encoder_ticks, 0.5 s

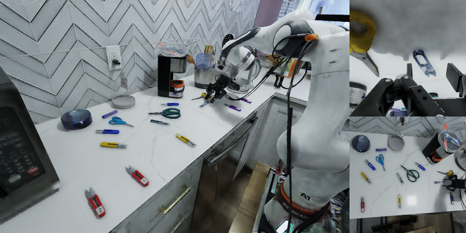R joints -60 31 13 -93 32 104 -125, 506 -365 27, 26 57 -78, -89 45 4, 52. Camera 152 512 478, 48 -70 -53, -81 -59 5
1369,2402,2193,992,2416,3226,631,52

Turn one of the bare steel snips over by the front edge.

1351,2440,2205,1018,2444,3217,595,52
